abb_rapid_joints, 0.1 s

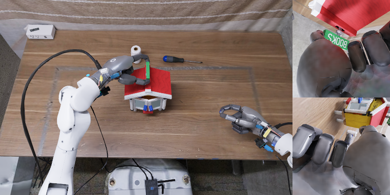R joints -104 -55 36 -119 53 -25 24, 423 -268 218, 16 98 -13, -64 21 74, 22, tips -35 -149 232, -30 -176 231, -14 -149 134, 6 -152 126, 27 -156 120. L joints 42 19 10 -123 35 16 -52, 554 24 305, 1 -71 -71, 100 1 1, 70, tips -51 129 235, -53 210 234, -9 137 133, 10 139 129, 36 142 126. Camera 108 25 1037, 43 -1 -90, -1 -100 0
T_ROB_R: MoveAbsJ [-103.8,-55.1,36.4,-119.1,52.5,-24.5,24.0], vmax, fine, tool0;
T_ROB_R: g_MoveTo 22.3;
T_ROB_R: Set_thumb [-34.7,-148.9,231.5];
T_ROB_R: Set_index [-30.2,-175.7,230.8];
T_ROB_R: Set_middle [-14.3,-149.0,134.5];
T_ROB_R: Set_ring [6.0,-151.6,125.5];
T_ROB_R: Set_little [26.7,-155.6,120.2];
T_ROB_L: MoveAbsJ [42.5,19.4,9.9,-122.7,34.8,16.0,-52.3], vmax, fine, tool0;
T_ROB_L: g_MoveTo 69.6;
T_ROB_L: Set_thumb [-50.6,129.1,235.3];
T_ROB_L: Set_index [-53.5,210.3,234.2];
T_ROB_L: Set_middle [-9.0,137.3,132.7];
T_ROB_L: Set_ring [10.2,139.4,129.0];
T_ROB_L: Set_little [36.1,142.0,125.5];

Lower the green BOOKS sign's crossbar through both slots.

T_ROB_R: g_MoveTo 25.4;
T_ROB_R: Set_thumb [-34.4,-149.7,231.2];
T_ROB_L: MoveAbsJ [43.1,19.6,9.9,-122.1,34.8,15.3,-51.7], vmax, fine, tool0;
T_ROB_L: g_MoveTo 26.3;
T_ROB_L: Set_thumb [-50.7,128.9,235.3];
T_ROB_L: Set_index [-53.4,210.1,234.2];
T_ROB_L: Set_middle [-9.1,137.5,132.5];
T_ROB_L: Set_little [36.1,142.1,125.4];
